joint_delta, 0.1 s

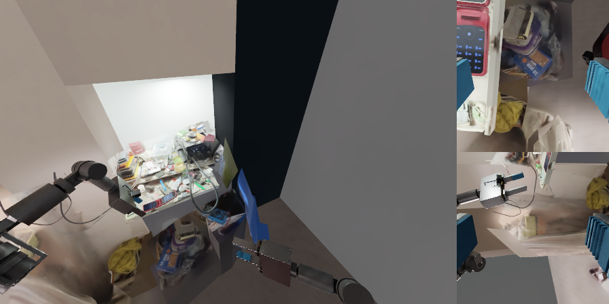R joints 90 -92 66 100 60 -47 -152, 294 -34 184, 41 89 -21, -8 -19 -98, 74. L joints -129 -58 127 -74 -55 80 36, 493 413 126, 17 -25 -95, -83 -56 0, 74. Torso joints 222. Base. Camera 56 1 757, 81 0 -58, 0 -100 0

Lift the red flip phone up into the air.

B510499494
